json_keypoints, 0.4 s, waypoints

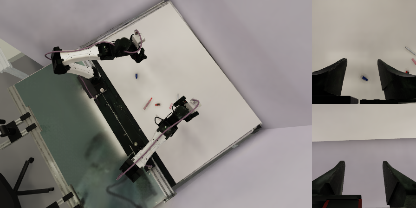R 382 -209 236, 84 16 -52, -13 99 9, 75. L 345 215 232, 86 -8 -51, -3 -99 11, 75. Camera 129 -266 1318, 10 15 -98, 84 -55 0
{"right": {"points": [280.7, -227.8, 297.6, 387.9, -255.5, 231.4, 375.5, -162.1, 239.9]}, "left": {"points": [241.6, 225.4, 292.6, 343.3, 168.1, 237.3, 346.1, 262.7, 226.5]}}

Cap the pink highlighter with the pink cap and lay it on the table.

{"right": {"points": [286.2, -213.1, 283.6, 385.1, -230.4, 205.3, 364.8, -147.6, 207.9]}, "left": {"points": [226.6, 167.7, 277.5, 321.7, 124.8, 204.6, 313.3, 208.8, 193.8]}}
